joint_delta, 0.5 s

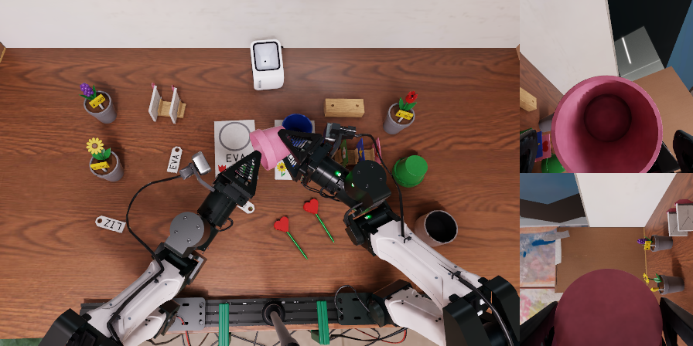R joints 25 75 30 46 -26 91, 324 -18 274, 62 78 -1, -1 0 -100, 65. L joints -35 66 14 60 2 -73, 287 44 272, 79 -59 14, -29 -17 94, 91. Camera 32 51 926, 33 -3 -94, -2 -100 3

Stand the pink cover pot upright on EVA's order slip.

R533497502492501502459 L500500500500500500501
